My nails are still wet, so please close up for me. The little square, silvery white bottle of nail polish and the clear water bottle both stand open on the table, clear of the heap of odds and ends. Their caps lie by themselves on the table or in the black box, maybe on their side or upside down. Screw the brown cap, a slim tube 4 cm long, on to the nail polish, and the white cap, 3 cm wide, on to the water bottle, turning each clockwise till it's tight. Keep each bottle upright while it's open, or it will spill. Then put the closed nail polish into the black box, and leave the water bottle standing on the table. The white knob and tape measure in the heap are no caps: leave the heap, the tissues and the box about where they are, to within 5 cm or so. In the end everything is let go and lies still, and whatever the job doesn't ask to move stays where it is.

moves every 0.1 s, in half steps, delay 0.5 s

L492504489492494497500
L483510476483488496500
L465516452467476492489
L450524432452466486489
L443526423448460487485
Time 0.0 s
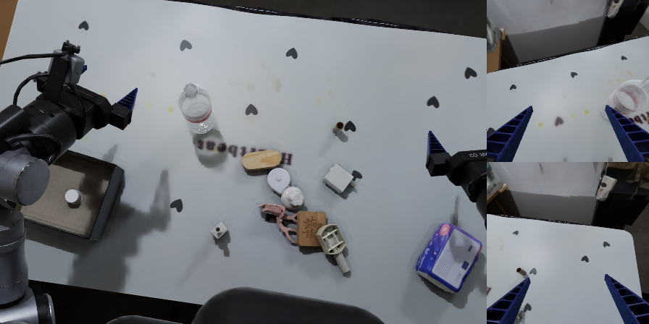C580 R594700301492558581600501510104e602671183 L438701325534559573591498458104e408686218

L441528419446456491490
L440528417447454493486e452464504
L440530417449450497490e446458501
L435538410448448503486
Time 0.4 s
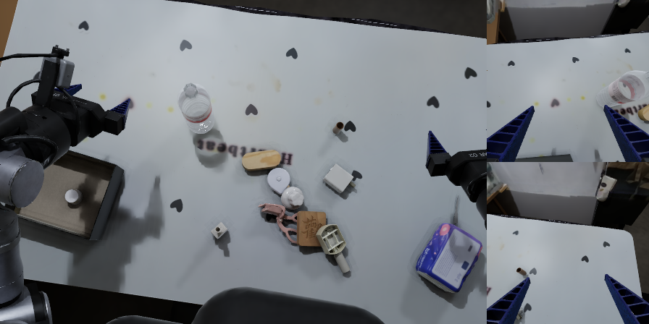C580 R594700301492558581600501510104e602671183 L433705317529571564595486473097e406685219

L442536411450448505490
L440538417455450508487e436430487
L443544421459452510491e452440488
L460560443471466508493
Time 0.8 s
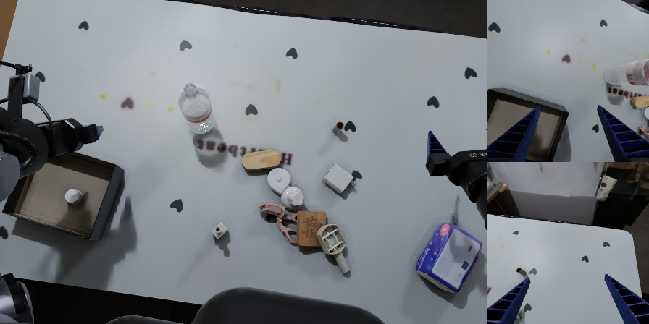C580 R594700301492558581600501510104e602671183 L423710302520588543596475508081e400681221

L475574463480480505500
L491584481490490501500e497496490
L497588492e493490493
L497566492
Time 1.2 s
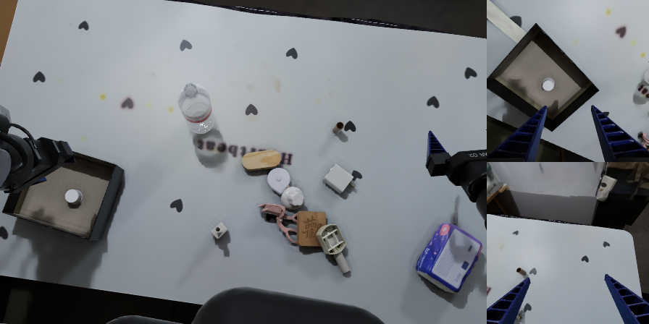C580 R594700301492558581600501510104e602671183 L410718283504599511583490555062e388669219

L499544494
L500520500
L500506500e492490503
Le491486505
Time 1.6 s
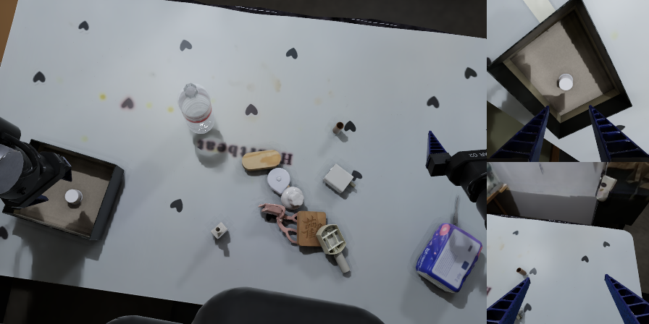C580 R594700301492558581600501510104e602671183 L405733277501600501575499566057e386667217

hold
hold
hold
hold
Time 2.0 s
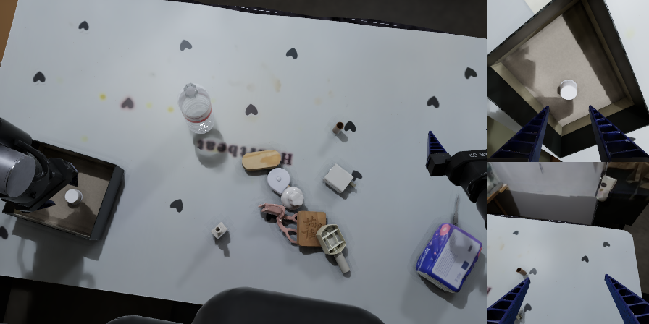C580 R594700301492558581600501510104e602671183 L405741276501600500575500566057e386667217

L500508498
L500514498
L501532496
L501548496e504506501
L501548496e504506501
L497542496
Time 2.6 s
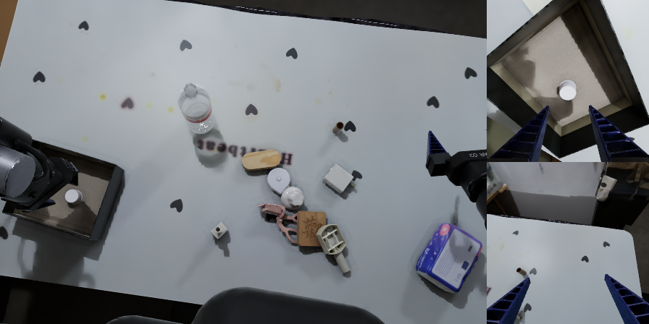C580 R594700301492558581600501510104e602671183 L405741276501600500575500566057e385666217

L502530500
L504522499
L501512504
L500508502
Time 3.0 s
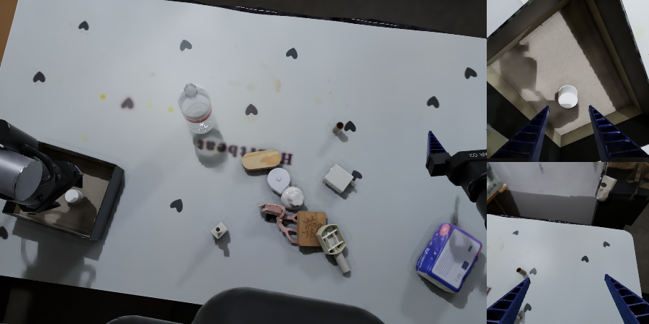C580 R594700301492558581600501510104e602671183 L405748276501600500575500566057e386667217

L502504502500502500460
L502502502500502500460
L502500502500500500460
L500500502500500500471
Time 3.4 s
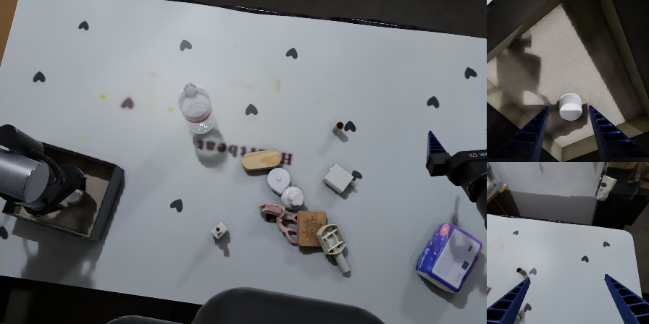C580 R594700301492558581600501510104e602671183 L405753275500600500575500567057e388669217

L502500502500500500471
L502500502500500500471
hold
hold
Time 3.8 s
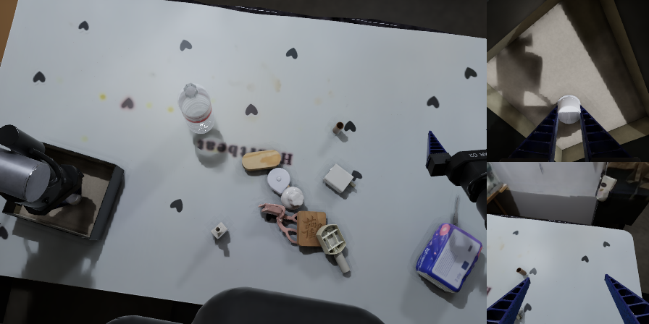C580 R594700301492558581600501510104e602671183 L405754275500600499575500566030e388669217

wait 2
R488502502500498500500 L500484500
R476504503502494502500 L500466500
R450508505505488503500 L498428502
R434510505505486503500 L498400500
R418514505505482505500 L497382505
R410514508507480505500 L498376502
R404516509507478505500 L499376506e462418515
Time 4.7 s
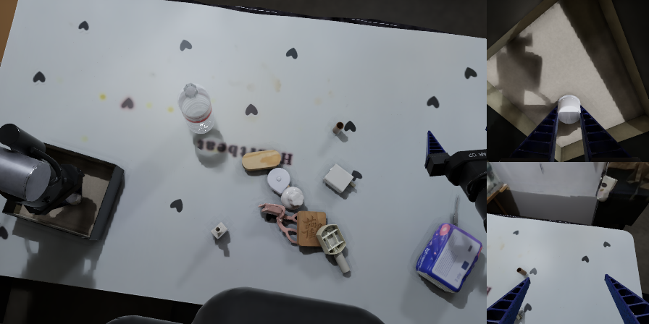C580 R593700301491558581599501511104e602672183 L405752275500600499575500566030e387668217

R402514509507478505500 L501380508502498502490e464410519
R402514509507478505500 L514398514502488502490
R400516509509478505500 L529416522502478502490
R402518509509478505500 L551440537502466500490e498446559
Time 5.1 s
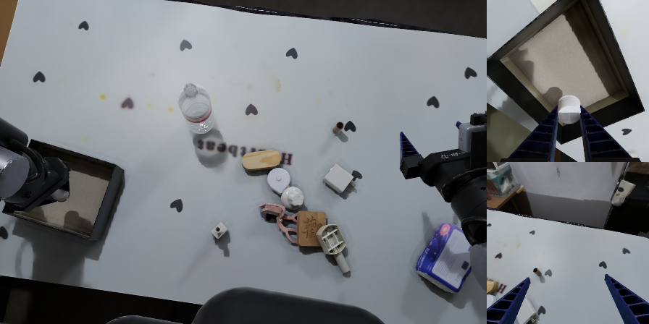C580 R579702303480555581598503521104e599674184 L406732275501600499575500567030e382660218

R402518507509480507500 L567458547502456500490e504440572
R402518507509480507500 L575476550500448502490
R400518507507478505500 L586484555500444500490
R402518507509478505500 L591486558500444500490
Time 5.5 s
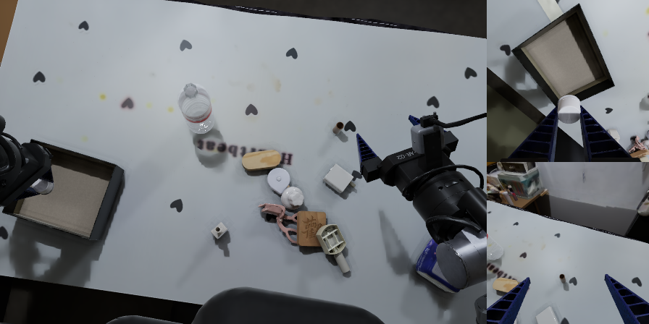C580 R559705304466549580593505537104e595678186 L408710277500600499569501572030e377646223

R400516509509480507500 L591486560500442500490e550500588
R402518507509480507500 L591486560502442500490e556492583
R402516507509480507500 L587486559502442500490
R402520507509480507500 L590486556500442500490
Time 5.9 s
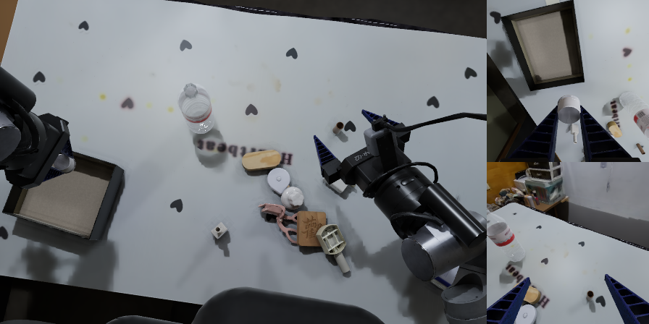C580 R540709306452543577586505551104e590683190 L422702286500600500539500592030e380640238

R400518507511480507500 L591486558500440500490
R406518507509480507500 L591486558500440500490e577482564
R408518506509482507500 L588486557500442500490e577470558
R420516507509484505500 L582486557500444500490
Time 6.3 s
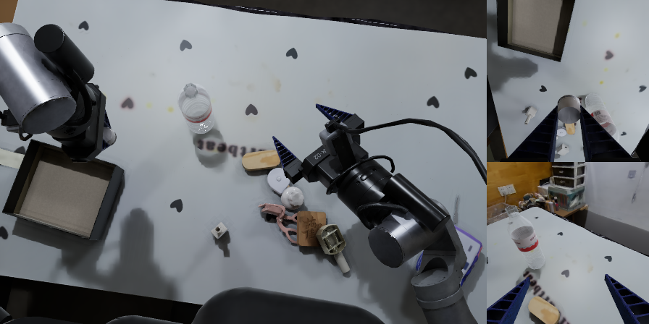C580 R522711308441536572578504562104e586686196 L438700297500600500501500600030e389641253

R426516504506486503500 L582488553500446500490
R448512507504490501500 L555490537500460500490
R462508503505492503500e499490534 L535494523500476500490e532470516
R484504502e507490523 L514498512500488500490e509472507
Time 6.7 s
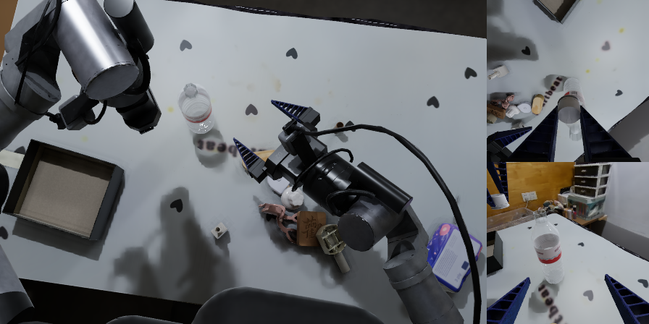C580 R500715309428526565567503574104e581687205 L459697310500600500452500588030e407643269

R496508499 L501498506
hold
hold
hold
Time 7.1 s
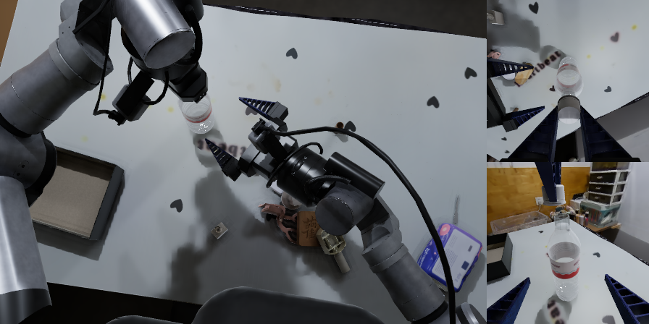C580 R488717310422522559561501579104e577688213 L472695318501600500428500569030e422640277

hold
R495502505
R489504510
R472508520
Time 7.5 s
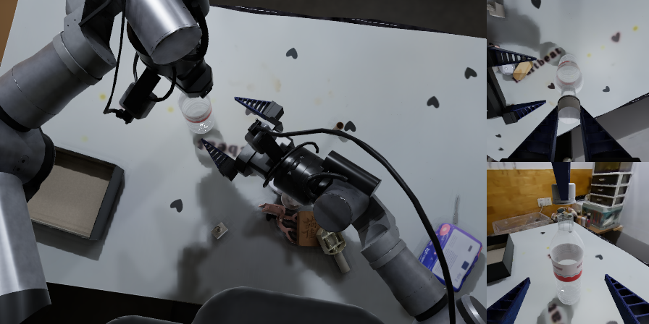C580 R486717310421520558560500580104e578686215 L474695320500600500424500565030e423637278

R462512529e476492544
R452514535e469488553
R451518537
R457514528
R473510522
R486506516
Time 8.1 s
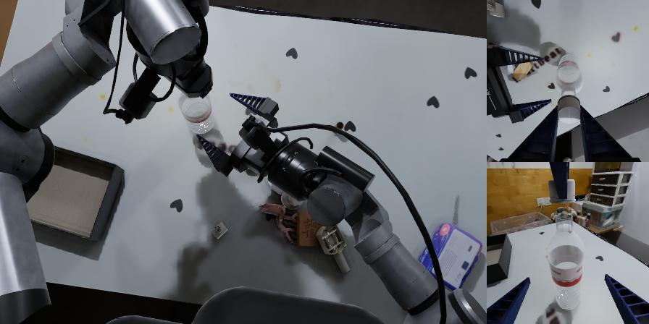C580 R482719313421520558560500580104e575686219 L474695320500600500424500565030e423637278

R489502510
R497502505500500500460
R498500502500500500460
R500500500500500500460
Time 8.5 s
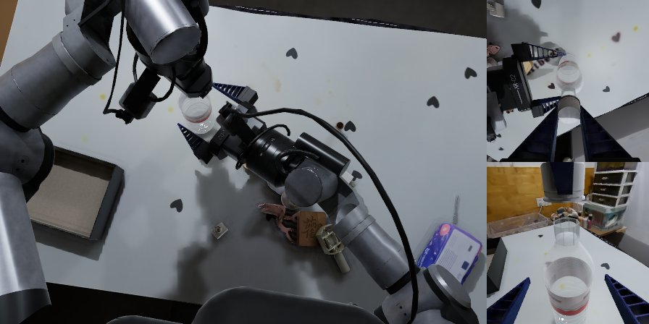C580 R473721320421520558559500580104e567685227 L474695320500600500424500565030e423637277

R500498500500500500460
R500498500500500500460
R500498500500500500460
R500500500500500500460
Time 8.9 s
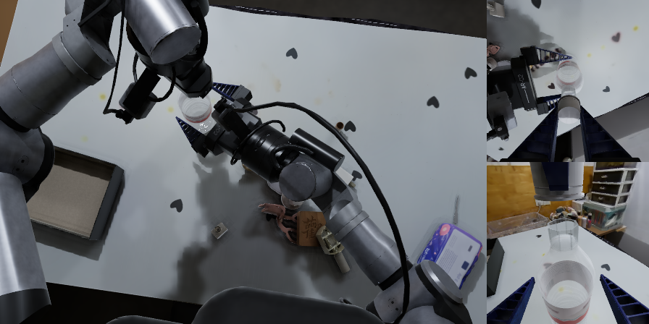C580 R471722321422521559560500580082e564685228 L474695320500600500424500565030e423637277

hold
hold
hold
hold
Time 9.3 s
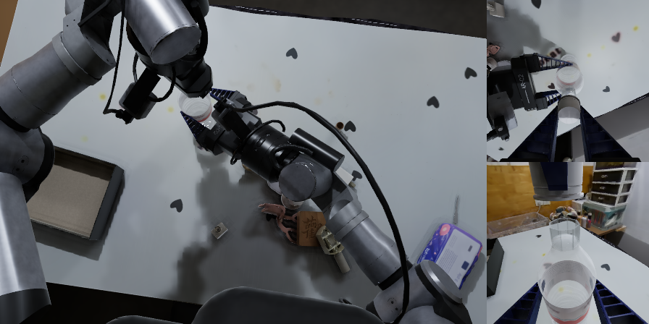C580 R471722321422521559560500580063e564685228 L474695320500600500424500565030e423637277

L500502502
L500506502
L500516502
L500522502e494484501
L502526502e494480501
L497520506
L498520502
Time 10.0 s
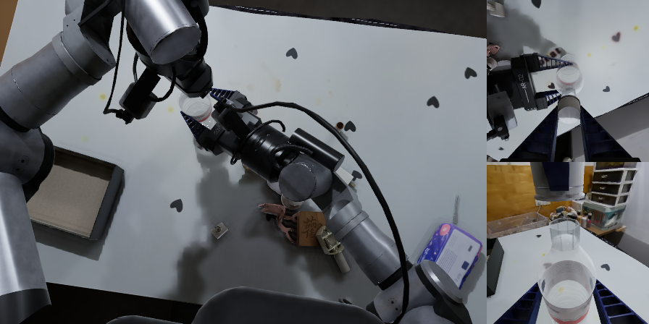C580 R471722321422521559560500580063e564685228 L474695320501600500424500565030e422637277

L498522500
L500522500
L500520500e500492500
L500514500e498488502
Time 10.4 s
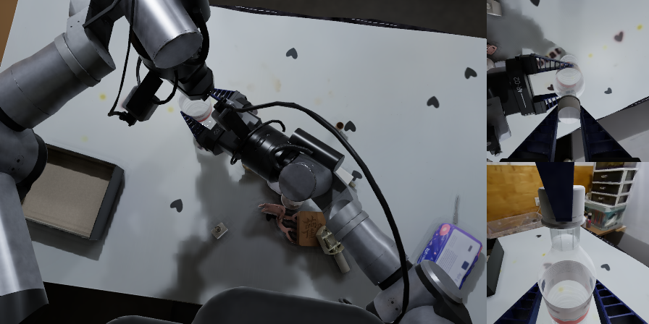C580 R471722321422521559560500580063e564685228 L474699320501600500424500565030e422635277

L498512500
L498512500500512502490
L498512500500522502490
L498512500500538502490
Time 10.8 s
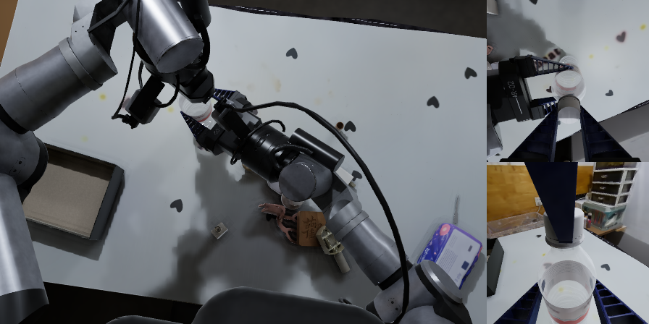C580 R471722321422521559560500580063e564685228 L474703320501600500424501565030e421636277

L498510500500550500490
L498508500500540500490
L498508500498528500490
L498506500498498502490
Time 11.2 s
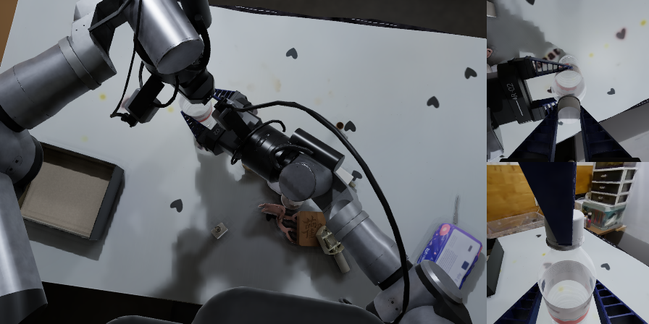C580 R472722321422521559560501580063e564685228 L475704320501600501428500570030e421635277

L498506500500472502490
L498506500500464502490
L498506500500464500490
L498508500500478500490e498494500
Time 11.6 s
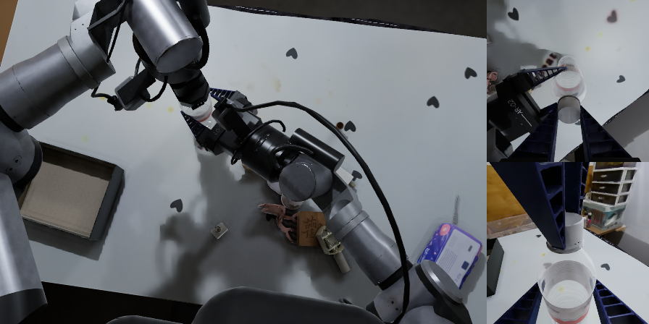C580 R472722321422521559560501580063e564685228 L475704320501600500452500588030e421635277

L498510500e498494500
L496510501
L496510501
L498510500
